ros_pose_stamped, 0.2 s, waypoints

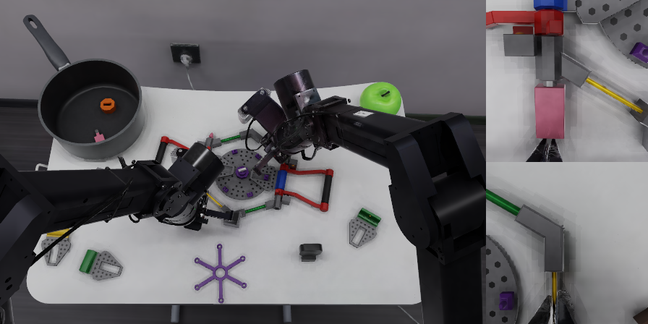R 437 -84 17, 27 30 -92, 74 -67 0, 3. L 297 74 20, 22 -5 -97, -22 -98 0, 0. Camera 19 -13 841, 42 -2 -91, 0 -100 2
right_pose: {position: {x: 0.4367, y: -0.0838, z: 0.0174}, orientation: {x: -0.894, y: -0.398, z: -0.186, w: 0.083}}
right_gripper: {position: 0.0028}
left_pose: {position: {x: 0.2973, y: 0.0736, z: 0.0196}, orientation: {x: 0.988, y: -0.107, z: 0.114, w: 0.014}}
left_gripper: {position: 0.0000}

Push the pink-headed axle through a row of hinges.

right_pose: {position: {x: 0.4270, y: -0.0888, z: 0.0066}, orientation: {x: -0.899, y: -0.399, z: -0.162, w: 0.080}}
right_gripper: {position: 0.0000}
left_pose: {position: {x: 0.3046, y: 0.0706, z: 0.0196}, orientation: {x: 0.987, y: -0.108, z: 0.118, w: 0.014}}
